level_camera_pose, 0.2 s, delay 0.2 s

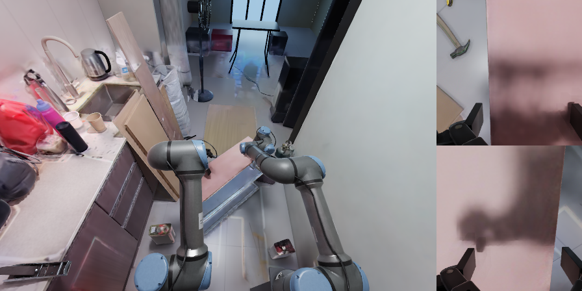R 278 1140 875, -22 97 -3, 64 12 -76, 88. L -58 1151 755, 24 97 4, 65 -12 -75, 87. Camera 1732, 3 75 66, 100 -3 0
R569785469478597497564512424088 L486788439524597504565488425087

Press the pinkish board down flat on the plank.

R576787476478597496564512424088 L478788431523597505565488425087
